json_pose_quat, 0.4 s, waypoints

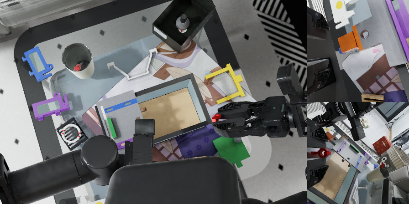R 222 -184 264, 31 80 -52, 65 -57 -50, 19. L 118 42 112, -29 10 -95, -31 -95 -1, 39. Camera 130 16 1174, 20 -7 -98, -33 -94 0
{"right": {"position": [0.222, -0.184, 0.264], "rotation": [0.388, -0.835, -0.249, -0.300], "gripper": 0.019}, "left": {"position": [0.118, 0.042, 0.112], "rotation": [0.028, -0.976, 0.153, 0.151], "gripper": 0.039}}

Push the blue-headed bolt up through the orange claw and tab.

{"right": {"gripper": 0.000}, "left": {"position": [0.094, 0.047, 0.048], "rotation": [0.017, -0.983, 0.154, 0.094], "gripper": 0.038}}
